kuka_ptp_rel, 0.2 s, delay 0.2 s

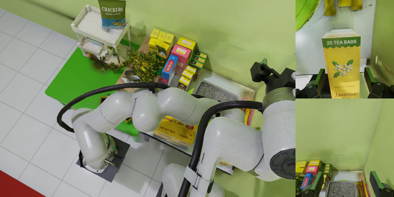R joints 0 -61 -4 -130 0 134 -2, 370 -290 741, 91 0 -42, 0 -100 0, 91. L joints -39 46 -38 -86 31 122 -83, 264 -413 107, 1 -2 -100, 0 -100 2, 80. Camera -68 -78 1239, 35 17 -92, 43 -90 0

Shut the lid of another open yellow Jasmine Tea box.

L: PTP_REL {A1 2.75, A2 -4.06, A3 -1.28, A4 -3.51, A5 -1.62, A6 -0.17, A7 1.06}
L: GRIP(90.7)
